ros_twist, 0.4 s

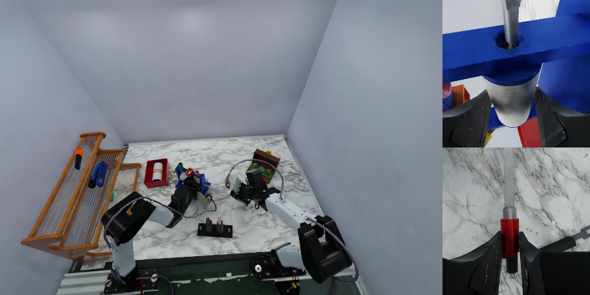R 290 -163 74, 43 57 -70, 88 -45 17, 20. L 412 67 73, 89 -39 -24, -21 12 -97, 50. Camera -111 -68 879, 67 -4 -74, -8 -100 -2

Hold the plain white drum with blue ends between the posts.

right_twist: {linear: {x: 0.025, y: 0.045, z: -0.001}, angular: {x: 0.01, y: 0.00, z: -0.03}}
right_gripper: {position: 0.000}
left_twist: {linear: {x: 0.003, y: 0.003, z: 0.000}, angular: {x: 0.00, y: 0.00, z: 0.00}}
left_gripper: {position: 0.008}
